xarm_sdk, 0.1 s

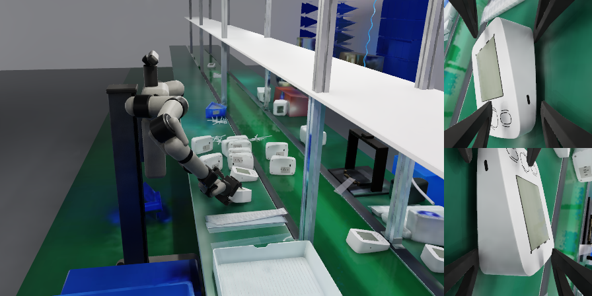R 328 -226 46, 57 57 -59, 59 21 78, 68. L 291 -140 37, 67 -57 -48, -69 -24 -68, 47. Camera 73 -1745 820, 12 93 -34, 99 -13 0
right.set_servo_cartesian([328.5, -226.4, 46.4, 127.3, -12.4, 125.7])
right.set_gripper_position(642)
left.set_servo_cartesian([290.8, -139.6, 36.6, -124.9, -33.4, -109.2])
left.set_gripper_position(444)

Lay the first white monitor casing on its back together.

right.set_servo_cartesian([328.6, -226.5, 45.7, 129.5, -13.0, 125.5])
right.set_gripper_position(681)
left.set_servo_cartesian([291.8, -138.3, 32.5, -129.7, -36.4, -106.1])
left.set_gripper_position(472)
